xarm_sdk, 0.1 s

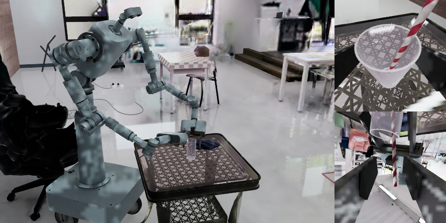R 504 -26 175, 27 94 -20, -96 24 -17, 40. L 537 11 90, 17 -84 -51, -98 -20 0, 88. Camera 995 -1677 943, -32 88 -34, 94 34 0
right.set_servo_cartesian([504.2, -26.3, 175.1, -140.7, 74.8, -65.8])
right.set_gripper_position(389)
left.set_servo_cartesian([537.1, 11.0, 90.3, -179.8, -59.1, -78.6])
left.set_gripper_position(850)

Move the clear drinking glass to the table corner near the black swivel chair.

right.set_servo_cartesian([492.0, -69.0, 191.4, -141.9, 74.9, -67.2])
right.set_gripper_position(382)
left.set_servo_cartesian([537.0, 11.0, 90.2, -179.8, -59.1, -78.7])
left.set_gripper_position(844)
